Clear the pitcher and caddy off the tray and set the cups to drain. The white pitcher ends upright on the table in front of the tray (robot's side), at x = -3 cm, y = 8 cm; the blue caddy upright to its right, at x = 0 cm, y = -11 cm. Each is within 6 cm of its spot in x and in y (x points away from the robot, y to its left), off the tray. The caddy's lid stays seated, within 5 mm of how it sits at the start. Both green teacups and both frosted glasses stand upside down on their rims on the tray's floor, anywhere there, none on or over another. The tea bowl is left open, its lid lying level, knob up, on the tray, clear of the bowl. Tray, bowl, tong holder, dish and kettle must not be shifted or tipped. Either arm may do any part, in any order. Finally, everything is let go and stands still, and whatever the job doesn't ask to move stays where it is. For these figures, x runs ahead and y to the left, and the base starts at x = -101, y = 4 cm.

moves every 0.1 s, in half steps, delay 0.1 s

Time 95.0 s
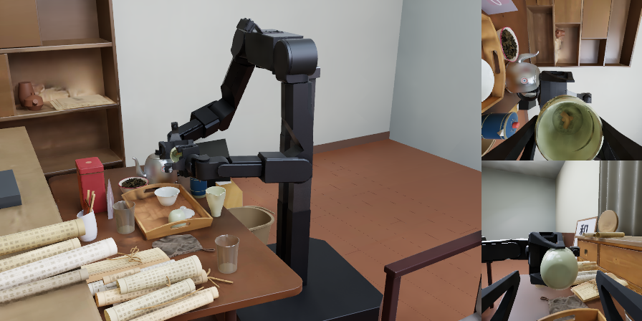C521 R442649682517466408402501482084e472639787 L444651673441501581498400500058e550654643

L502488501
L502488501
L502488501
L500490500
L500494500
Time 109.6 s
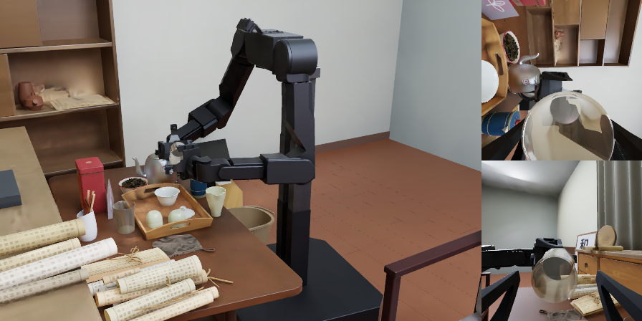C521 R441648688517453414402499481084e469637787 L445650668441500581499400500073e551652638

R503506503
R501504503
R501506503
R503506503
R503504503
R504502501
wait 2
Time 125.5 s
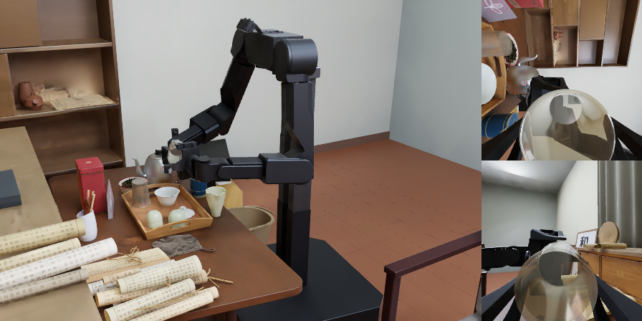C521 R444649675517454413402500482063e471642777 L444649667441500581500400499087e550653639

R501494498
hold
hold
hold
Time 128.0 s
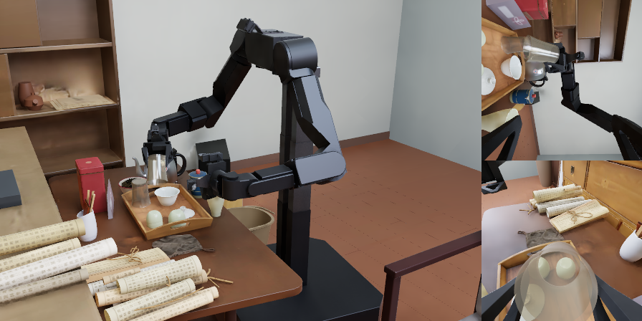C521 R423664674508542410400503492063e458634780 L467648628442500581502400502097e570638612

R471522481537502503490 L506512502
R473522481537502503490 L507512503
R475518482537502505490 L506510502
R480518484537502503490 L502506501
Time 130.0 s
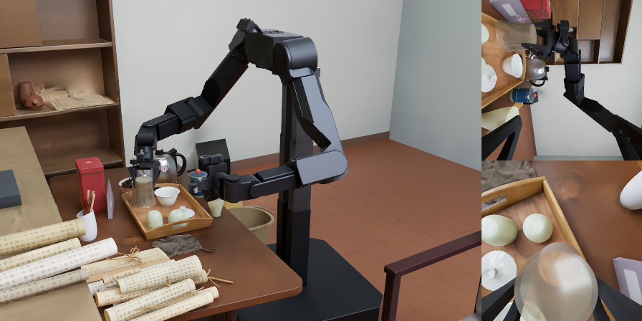C521 R413683669499588452400499500063e447629760 L468650629441500581499400500097e572637611

R513516505
R511516504
R513516505
R511512504
R506506502
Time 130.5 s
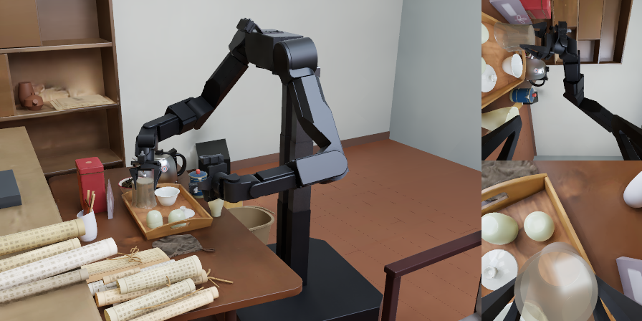C521 R414684669500588452400500500063e447629760 L468650629441500581499400500097e572637611

hold
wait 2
R504510501
R507520505
R512532509
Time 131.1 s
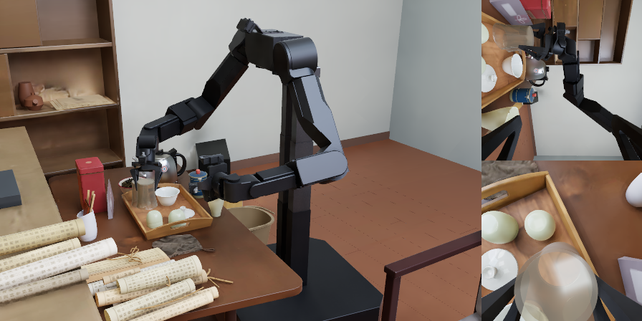C521 R414685669499588452400499499063e448630761 L468650629441500581499400500097e572637611

R512540513
R507540509
R504536506
R503530503
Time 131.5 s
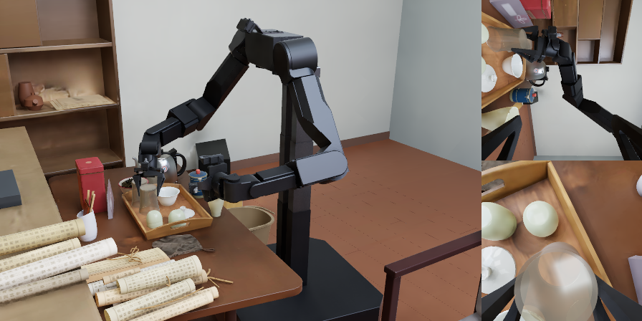C521 R416692671500588452400499499063e449631761 L468650629441500581499400500097e572637611

R504526501
R501518503502500501521
R501510503502500501521
R501506503503500499517
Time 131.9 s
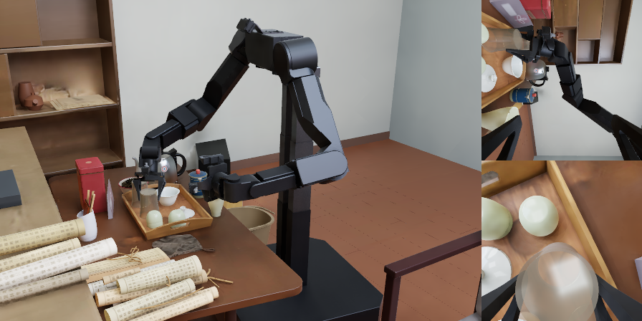C521 R416695670499588452400499499073e449631759 L468650629441500581499400500097e572637611

R500504504
R494488517
R487472529500502500500
R486446533
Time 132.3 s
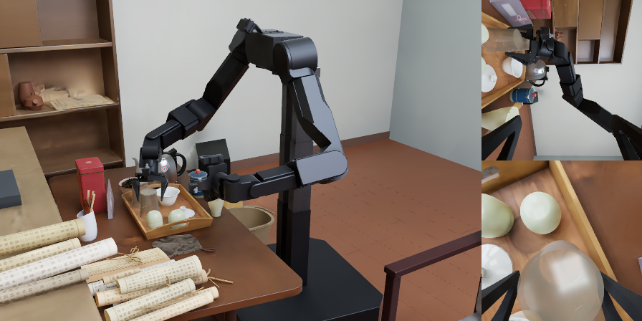C521 R417695671501589454400500498083e449631760 L468650629441500581499400500097e572637611

R484432543
R494424551
R503420555497502503500
R513424573
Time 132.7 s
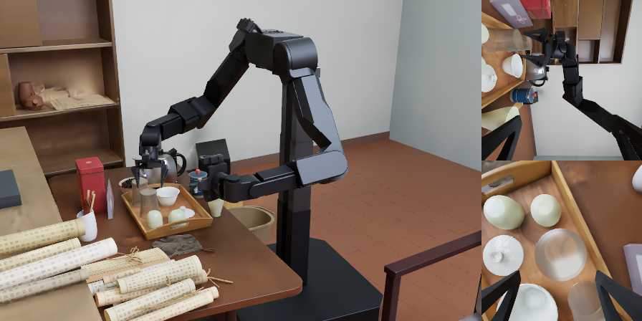C521 R417683677501589454400501499083e450630768 L468650629441500581499400500097e572637611

R518428588
R521442587
R518450577499500504500
R517458562
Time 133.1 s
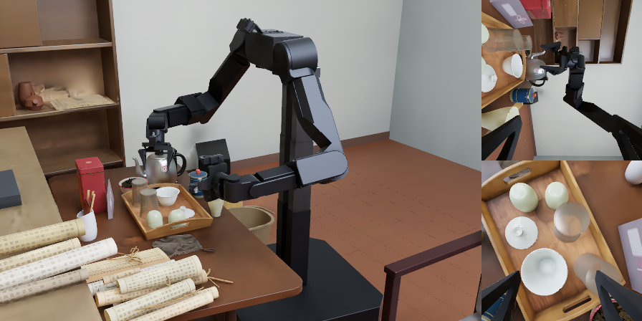C521 R422672691501588453400500499083e454629783 L468650629441500581499400500097e572637611

R513460567
R513460573
R511462579
R511460579
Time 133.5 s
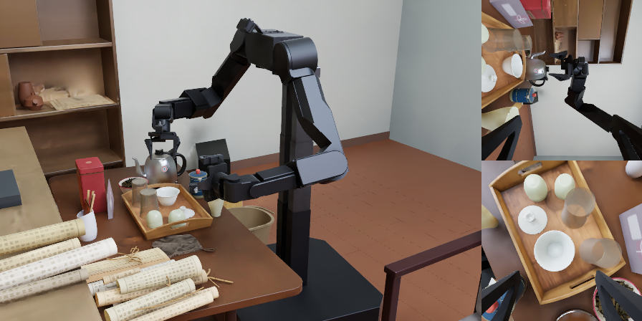C521 R426665702501588453400500498083e458625795 L468650629441500581499400500097e572637611

R512458575
R511460574
R504472551
R505478543
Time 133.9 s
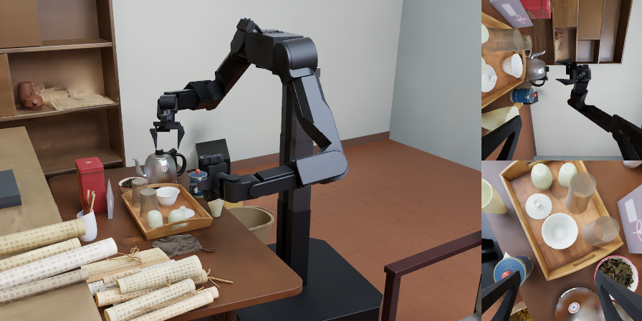C521 R428659715501588453400500499083e462619807 L468650629441500581499400500097e572637611

R509476540
R506476547
R501478543
R501480530
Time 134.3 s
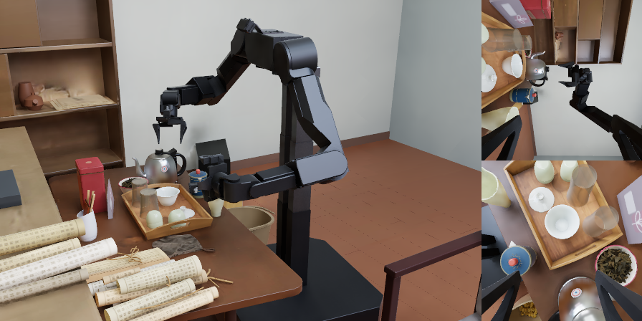C521 R430656721500588453400500499083e464615812 L468650629441500581499400500097e572637611

R502486522
R500488522
R500488522
R502486524
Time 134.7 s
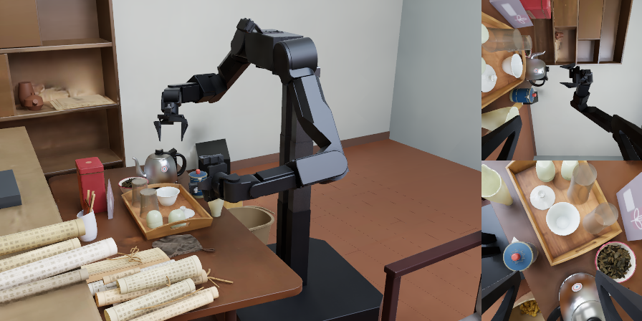C521 R431655723500588453400500499083e465613815 L468650629441500581499400500097e572637611

R499484525
R499484525
R499488521
R501492515
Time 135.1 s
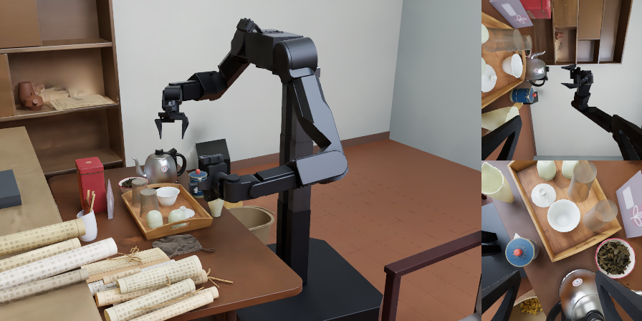C521 R431653726500588453400500499083e466611817 L468650629441500581499400500097e572637611

R500492511
R498492510
R496492511
R496492511
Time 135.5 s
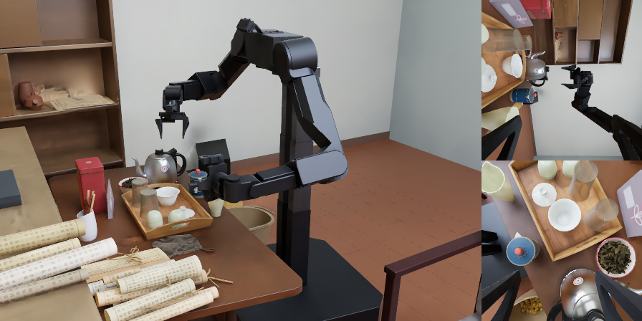C521 R432653726500588453400500499083e466610818 L468650629441500581499400500097e572637611

R497494507
R499496504
R502498501
hold
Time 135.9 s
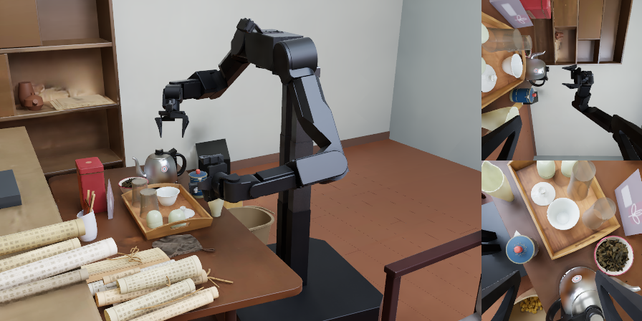C521 R431652727500588453400499499083e466609818 L468650629441500581499400500097e572637611

hold
hold
hold
hold
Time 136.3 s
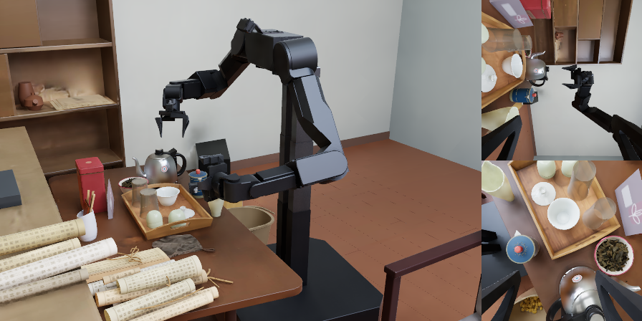C521 R431652727500588453400499499083e467609819 L468650629441500581499400500097e572637611

hold
hold
hold
hold
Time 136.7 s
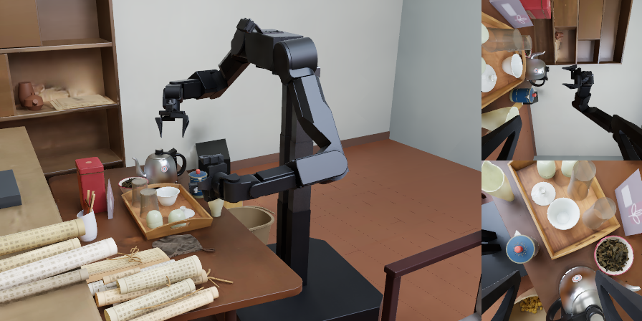C521 R431652727500588453400499499083e467609819 L468650629441500581499400500097e572637611

hold
hold
hold
hold
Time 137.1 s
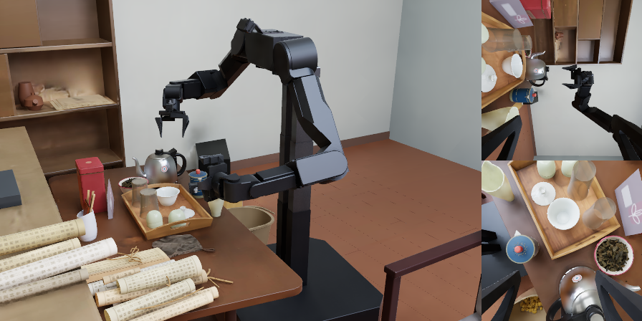C521 R431652727500588453400499499083e467609819 L468650629441500581499400500097e572637611

done
